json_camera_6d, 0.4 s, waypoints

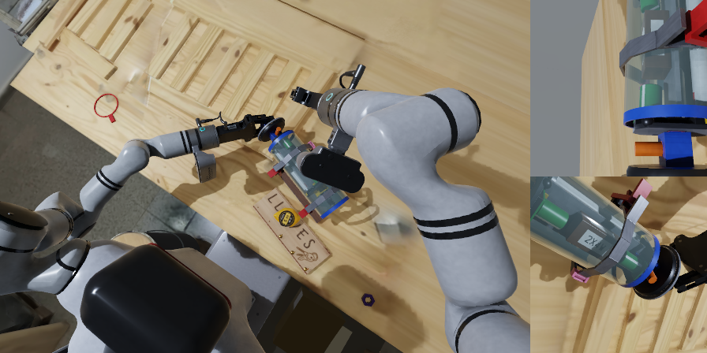R 83 -151 533, -17 -34 92, -91 -30 -27, 38. L 6 -135 698, 93 -26 28, -15 42 90, 32. Camera 763, -10 -20 -97
{"right": {"position": [0.083, -0.151, 0.533], "rotation": [-0.371, 0.890, 0.264, -0.914, -0.299, -0.274], "gripper": 0.038}, "left": {"position": [0.006, -0.135, 0.698], "rotation": [0.348, 0.871, -0.348, -0.152, 0.418, 0.896], "gripper": 0.032}}

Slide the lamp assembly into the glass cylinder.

{"right": {"position": [0.083, -0.151, 0.533], "rotation": [-0.370, 0.891, 0.264, -0.914, -0.299, -0.274], "gripper": 0.039}, "left": {"position": [0.011, -0.129, 0.695], "rotation": [0.347, 0.874, -0.341, -0.152, 0.411, 0.899], "gripper": 0.000}}
